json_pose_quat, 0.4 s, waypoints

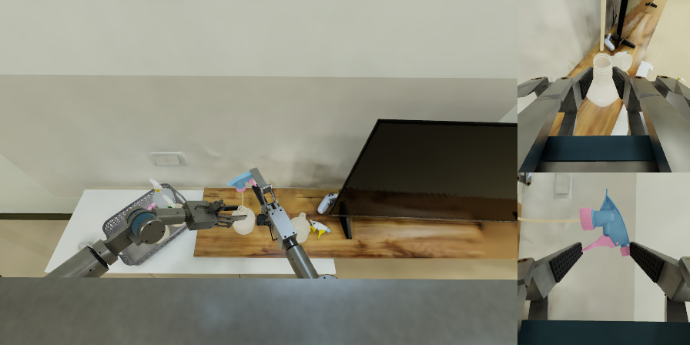R 470 11 436, 91 42 0, -2 4 100, 78. L 456 63 240, 37 -68 -64, -88 -48 1, 34. Base. Camera 53 0 1040, 59 0 -81, 0 -100 0
{"right": {"position": [0.470, 0.011, 0.436], "rotation": [0.392, 0.368, 0.603, 0.589], "gripper": 0.078}, "left": {"position": [0.456, 0.063, 0.240], "rotation": [0.219, 0.781, -0.459, 0.364], "gripper": 0.034}, "base": [0.000, 0.000, 0.000]}

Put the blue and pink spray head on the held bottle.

{"right": {"position": [0.471, 0.013, 0.423], "rotation": [0.387, 0.372, 0.602, 0.591], "gripper": 0.071}, "left": {"rotation": [0.219, 0.780, -0.459, 0.364], "gripper": 0.028}}
